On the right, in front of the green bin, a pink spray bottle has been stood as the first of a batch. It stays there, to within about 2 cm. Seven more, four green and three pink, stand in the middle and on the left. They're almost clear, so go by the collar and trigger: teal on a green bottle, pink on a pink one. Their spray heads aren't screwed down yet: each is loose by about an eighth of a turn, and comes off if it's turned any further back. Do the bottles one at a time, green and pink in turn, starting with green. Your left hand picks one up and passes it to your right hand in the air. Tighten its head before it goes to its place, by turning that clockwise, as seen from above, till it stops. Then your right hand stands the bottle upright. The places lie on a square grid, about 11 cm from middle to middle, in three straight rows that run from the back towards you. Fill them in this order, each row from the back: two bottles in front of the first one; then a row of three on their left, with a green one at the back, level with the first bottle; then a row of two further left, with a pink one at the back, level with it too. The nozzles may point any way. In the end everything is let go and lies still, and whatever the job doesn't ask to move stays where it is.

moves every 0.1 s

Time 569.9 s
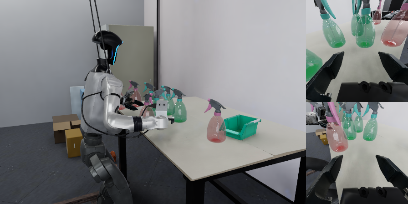C513 R510586521513524596599501487082e461571467 L482586597588523459457508410082e406573589

L504499498499503500500
L508497495498506501500
L518495489497514503500
L526493484495521504500
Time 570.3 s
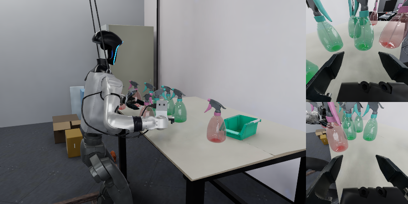C513 R510586521513524596599501487082e461571467 L487584595583523450447506415082e411573592

L527493483494522505500
L523496484494520506500
L514499489496514506500
L510499493497510504500
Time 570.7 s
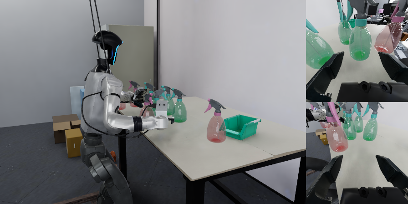C513 R510586521513524596599501487082e461571467 L495582590569523432430499429082e424572597

L504501497499505503500
L502499499
hold
L501498500
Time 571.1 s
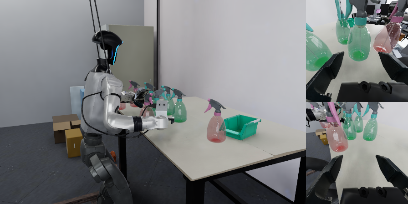C513 R510586521513524596599501487082e461571467 L495583589567523429428497431082e426572598

L501498500
L501498501
L501498501
L501498501
L501498501
L501498501
L501498500
L501498500
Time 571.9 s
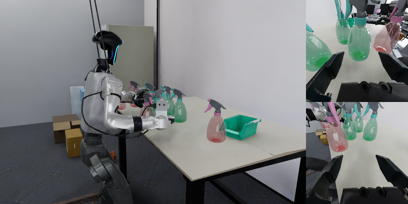C513 R510586521513524596599501487082e461571467 L496582589566524429428497431082e426571598

hold
hold
hold
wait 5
R501497501500501500470 L505500496
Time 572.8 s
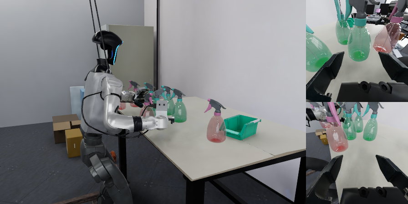C513 R510586521513524596599501486076e461571467 L496582589566524429427497431082e426571598

R502494501501501500470 L509500492
R504488503502503500482 L519502483
R506483504503504499500 L525504475
R508476506504506499500 L525504474
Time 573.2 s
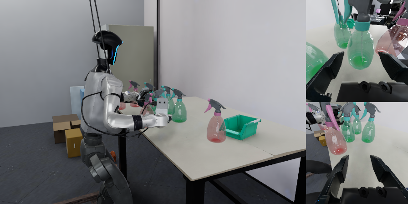C513 R511582522516522596599501483053e461570466 L502582583566524429427498431082e430572596

R509473507505507499500 L521504477
R512466510506508500500 L515503483
R514461512506509499500 L511502487
R516458514506510499500 L505501492500500501460
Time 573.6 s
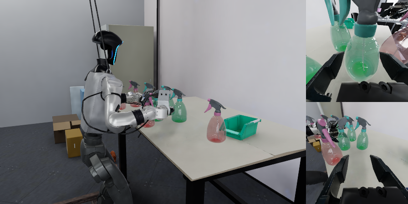C513 R516571525527516595596501473053e463570466 L507583578566525429427497431079e433573595

R516460515505510499500 L503501495500500500460
R514466514504508500500 L501500497500500500460
R513471512503507500500 L501500498499500500460
R511478509503506500500 L501493496499500499460
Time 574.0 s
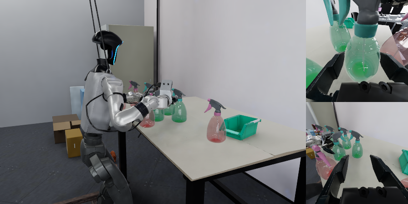C513 R521560530536511593593502463053e469569467 L508583577566525430428497431075e434573595

R509481508502505500500 L501486494
R506487506501504500500 L505473484499502499490
R503491504 L508464477
R502495502 L519462461499505499490
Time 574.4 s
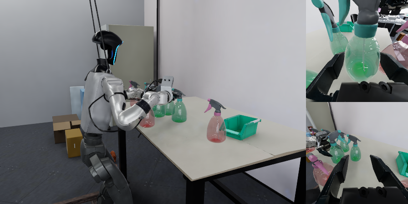C513 R523556532540510591591503459053e472568469 L510574572566525429427499432075e437572595

R501496501 L527468448499507501490
R501496500 L535481440498510501490
R501497500 L536493438499513502490
R500497500 L536504450500514503490
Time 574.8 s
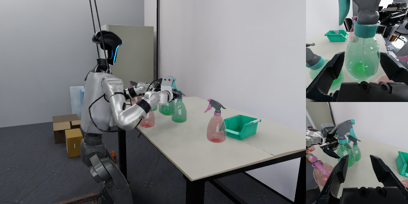C513 R523556532540510591591503459053e472568469 L522565552556523420418498443075e452568590

R501497500 L534508462501514502490
R501497500 L526510476501511502490
R501497500 L519509483500509501490
R501497500 L511506490500506501490
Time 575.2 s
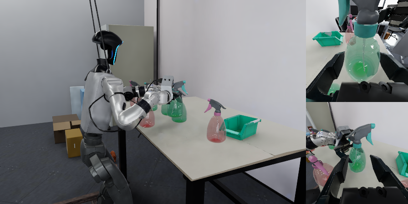C513 R523556532540510591591503459053e472568469 L530567543545524414412497453075e464561583

R501497500 L507503492500504500490
R500498500 L503501495
L501499494
L500497494
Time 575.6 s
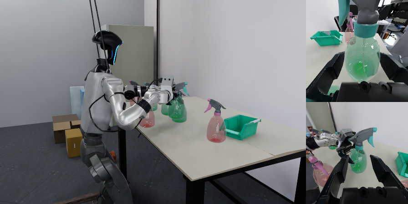C513 R523556532540510591591502459053e473568469 L532569543544525414411496454075e466559581

L500496493
L500496494
L500496494
L500496494
L500497494
L500496494
L500497495
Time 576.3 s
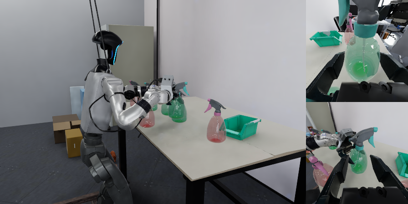C513 R523555532540510591591502459053e473568469 L532568543543525413411496454075e466559581

L500498496
L500498496
L500498496
L500498496
L500498496
L500498496
L500498496
L500498496
L500498497
L500498498
L500498497
L500498498
L500498498
L500498497
L500498498
R503501505 L500498498
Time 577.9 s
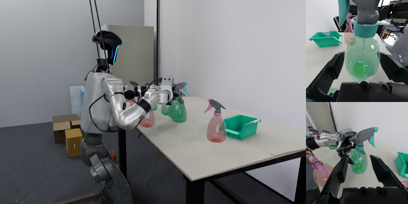C513 R523555532540510591591502459053e473568469 L532568542543525413411497455075e466559581

R506502510 L500498498
R512504522499501500500 L500498498
R517507530 L500498497
R516508530 L500499498
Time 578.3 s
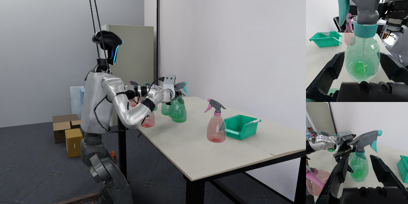C513 R527555540540508591591502459053e478569473 L532568542543524413411497455075e466559581

R514509526498502501500
R510507519
R507505515
R504503508498500500460
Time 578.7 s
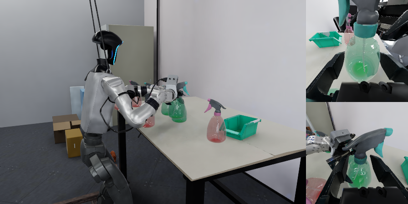C513 R530557546541510590591503458046e483569478 L532568542543524413411497455075e466559581

R502501504499500500460
R501500502499500500461
R500500502499500499470
R500500501499500499470
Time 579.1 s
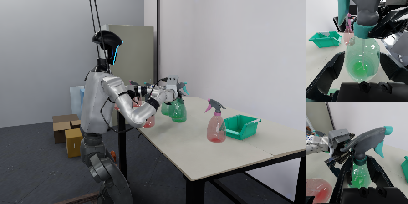C513 R531557546542511590591503458030e483569479 L532568542543525413411497455075e466560581

R500499502500500499470
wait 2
R500499501499504499490 L501500500500496500490
R501498501499509499490 L501501500500492500490
R500498501500514499490 L500501500500487500490
R500498500500517499490 L500500501500483501490
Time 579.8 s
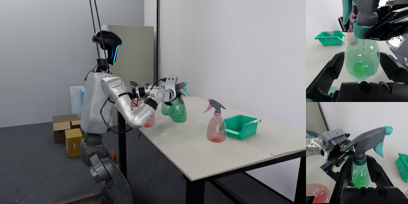C513 R532558546553512584584502446030e482571480 L532568542553524418416498445075e463563581

R500497500501518499490 L500499501500482501490
R500496500500518499490 L500499502500481501490
R500497500500516499490 L500500502500483501490
R500498500499515499490 L500501503500485501490
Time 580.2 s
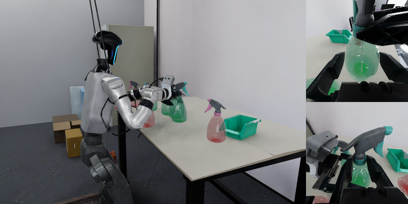C513 R532557546570511570571502429030e481575485 L533567542568525431429497430074e459569581

R500498501500511499490 L500502504500488501490
R499498501500509499490 L500503504500490501490
R499498501500507499490 L501503504500492501490
R500498501500506499490 L501503504500492501490
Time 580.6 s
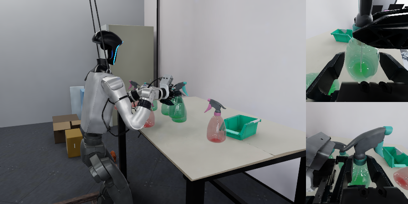C513 R532557545578511562562502422030e480577489 L533567542574525437436497424073e457571579

R499499502500505499490 L501504505501493501490
R499498503500504499490 L501504505501493501490
R499498503e502499501 L501505505501495501490
R499497503e502498499 L501505505500496502490
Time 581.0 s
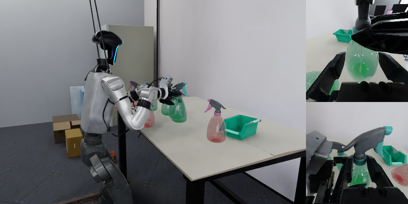C513 R533557545581512558558501419030e480578491 L533567542576524440439498421071e457572578

R498497503 L500505505500497502490
R498498503 L500506505501497502490
R498497503 L500506505501497502490
R499497503 L501506505501497501490
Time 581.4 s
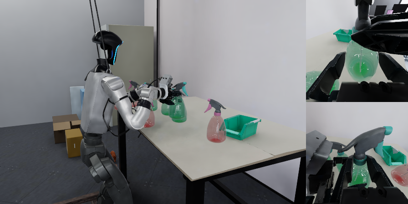C513 R532557545581512558558501419030e480577490 L533567542577525441439498421070e457572578

R499498503 L501506505500497501490
R499498503 L501506505500497501490
R499497503 L501506505501497502490
R499497503 L501506505501497502490
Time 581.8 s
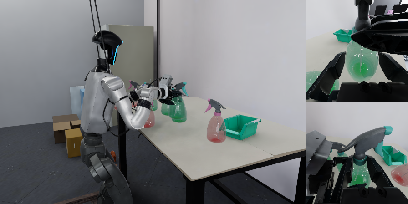C513 R533557545581512558558501419030e480577490 L533567542577524441439498421070e457572578

R499497503 L500506505501497502490
R499497503 L500506505
R499497503 L501506505
R499498502 L501506505
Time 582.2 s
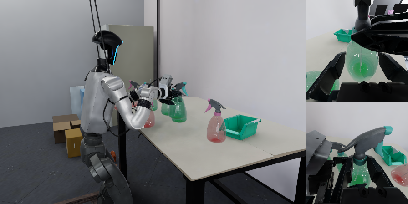C513 R533557545581512558558500419030e480577490 L533567542577525441440498420070e457572578

R499498502 L500506505
R499498502 L500506505
R499498502 L500506505
R498498502 L501507505
R498498502 L501507504
R499498502 L501506504
R499498502 L501506504
R499498502 L500506504
R499498502 L500506504
R499498502 L500506504
R499498502 L501506504
R499498502 L501506504500498501514
R499497502 L501506504500499501513
R499497502 L501506504500499501511
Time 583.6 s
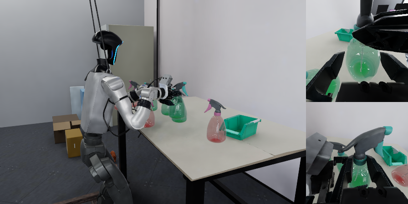C513 R532557546581511558558501419030e480577491 L533567543578525442441498419080e457572577

R499498501 L499503501
L499502501
L499502501
L499502500
L493502504
L488501509
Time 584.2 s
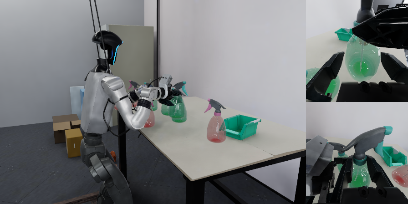C513 R532556546581511558559501419030e480577490 L532568543578525443441497419081e455573578

R503502493 L476499519500501501500
R506504485 L469496527500503501500
R513508463500500500490 L467493539499510500500
R519509448502499499490 L469490545499517499500
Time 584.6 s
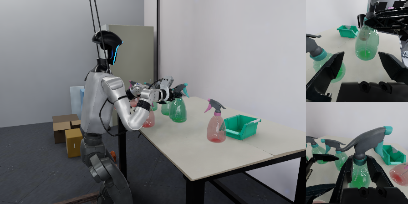C513 R534559539579512560560501420030e477576484 L523568555574528439437498422081e448574586

R524509432 L466493544497517498500
R526505426503500497490 L462497538495515498500
R526505422502501498490 L448504525494511496500
R525506420502501498490 L438510518494506494500
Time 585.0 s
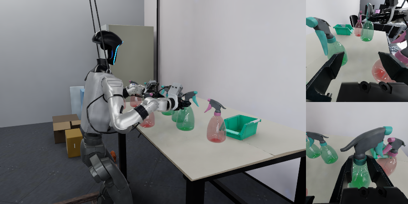C513 R541564515578511562562504421030e468572470 L508571568565524428427495432081e435573594

R522509426502502498490 L434516502494501492500
R520511432501502498490 L438516491494497490500
R515513447 L451515483496495490500
R511515458 L463514482498495491500
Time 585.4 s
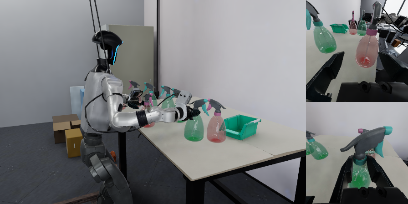C513 R547569495578509561561506421030e467569467 L487579565569514429429494430081e412578586

R506513475 L477510486500496493500
R503512484 L484509489500498496500
R501507492 L491505493
R500504495 L494503495
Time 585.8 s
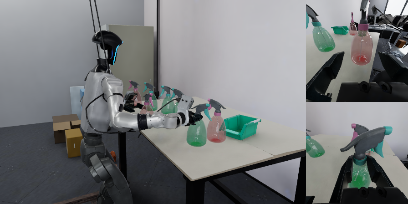C513 R548572490579508561561505421030e468570468 L483581563572510432432498427081e406578580

R500503496 L496502497
R500503496 L496503497
R500503497 L496502497
R500503496 L496502498
R499502497 L496502498
R499502497 L496503498
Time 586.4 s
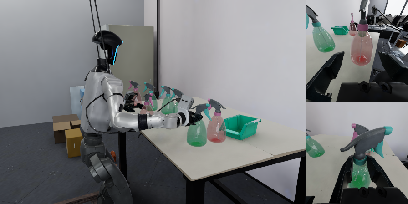C513 R548572490579507561561505421030e468570468 L483581563572510432432499427081e405578580

R499503497 L496503498
R499503496 L496503498
R499503496 L496503498
R499503496 L496503498
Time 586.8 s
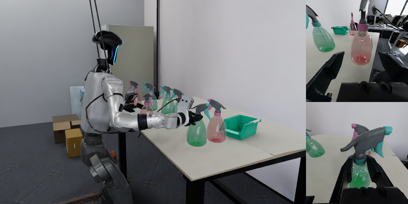C513 R548572491579507561561505421030e468570468 L482581563572510432432498427081e405578580

R500503496 L496502498
R500502496 L498501499
R500502496
R499502497
R499503497
R499502497
R500502497
R500502497
R500502497
R500502497
R500502497
R500502497
R500502497
R499501497499501501522 L504501495
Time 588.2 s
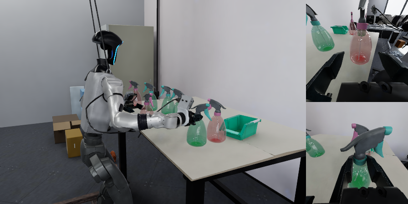C513 R548572490579508561561505421031e468570468 L482581562572511431431497427081e405578580

R499500497499501501522 L508502491
R500499498500501501519 L518503482
R500495500 L525505476
R495495495 L525505475
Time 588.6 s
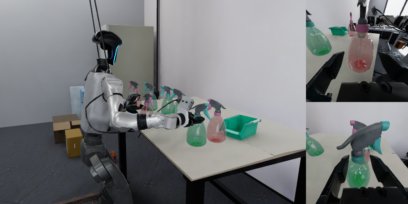C513 R548573489579511560560505420051e467569467 L488581556572509431431498428081e410580579

R489494492 L521506478
R479492487500498498500 L515506485
R472489486501496498500 L511504489
R468486499502490498500 L506503494500500500460
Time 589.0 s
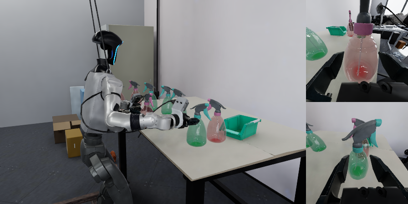C513 R540573485578513562562505421051e462568464 L493582551572510431431497428078e414582577

R469483514502485497500 L504502497500500500460
R468481538502476497500 L502502499500499500460
R467482552501469498500 L502502499501499500460
R467483563501464498500 L502497500501500500460
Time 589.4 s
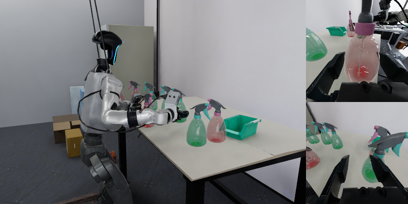C513 R530568497557511581582503442051e460566463 L493582550572509431431497428074e415582578

R468485566501463499500 L503492500
R469486567502463500500 L510485507500506500490
R469488567502463501500 L517480514500511499490
R470490565502464501500 L526480521499515500490
